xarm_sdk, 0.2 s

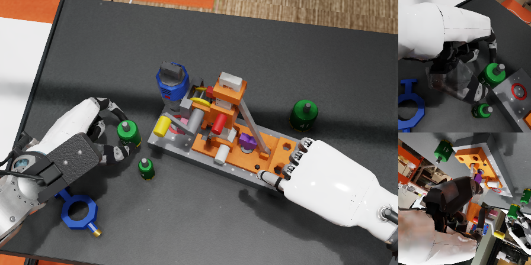R 313 -99 130, 32 56 -76, 14 77 62, 30, tips 11 82 183, 0 127 183, -11 82 116, -28 85 117, -46 87 119. L 381 118 70, 28 -68 -68, -93 -38 0, 30, tips 6 -78 185, -4 -127 181, -16 -84 118, -33 -83 117, -51 -87 118. Camera 93 -33 765, 40 6 -91, 14 -99 0
right.set_servo_cartesian([313.2, -98.7, 130.1, 140.8, 10.0, 161.9])
right.set_gripper_position(269)
right.move_thumb(10.6, 81.8, 183.2)
right.move_index(-0.3, 126.9, 182.7)
right.move_middle(-10.7, 82.2, 116.2)
right.move_ring(-28.1, 84.6, 116.9)
right.move_little(-46.0, 86.9, 118.8)
left.set_servo_cartesian([380.8, 117.7, 70.3, -179.8, -47.4, -68.0])
left.set_gripper_position(261)
left.move_thumb(5.7, -77.8, 184.7)
left.move_index(-4.1, -126.6, 180.5)
left.move_middle(-15.7, -83.5, 118.1)
left.move_ring(-33.0, -83.1, 116.6)
left.move_little(-50.8, -86.7, 117.7)

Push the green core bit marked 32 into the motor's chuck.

right.set_servo_cartesian([313.3, -98.7, 130.1, 140.8, 10.0, 161.9])
right.set_gripper_position(311)
right.move_thumb(10.5, 82.6, 182.9)
right.move_index(-0.3, 126.4, 182.6)
left.set_servo_cartesian([398.5, 97.0, 66.8, -180.8, -46.7, -72.1])
left.set_gripper_position(0)
left.move_index(-4.1, -126.5, 180.5)
left.move_middle(-15.6, -83.6, 117.9)
